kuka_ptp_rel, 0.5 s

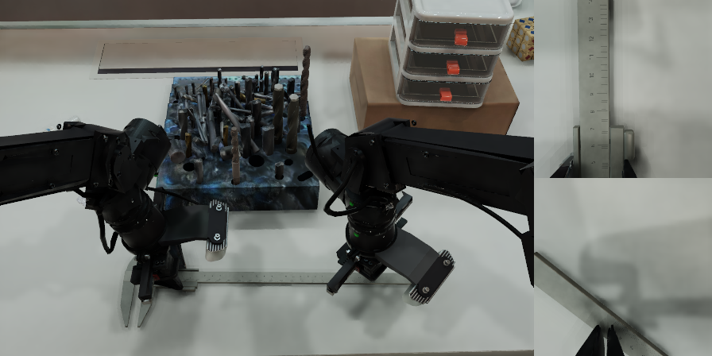R joints 31 112 78 -57 8 164, 319 -155 17, 4 -14 -99, -70 71 -13, 5. L joints -23 113 76 -45 17 69, 328 108 14, -3 -32 -95, -100 5 1, 29. Camera -124 13 718, 66 -4 -75, -5 -100 1

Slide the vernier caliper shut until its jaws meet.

R: PTP_REL {A1 -0.01, A2 -0.12, A3 -0.19, A4 0.06, A5 0.00, A6 -0.01}
R: GRIP(4.4)
L: PTP_REL {A1 1.33, A2 -0.75, A3 -0.98, A4 0.19, A5 0.47, A6 1.60}
L: GRIP(18.4)
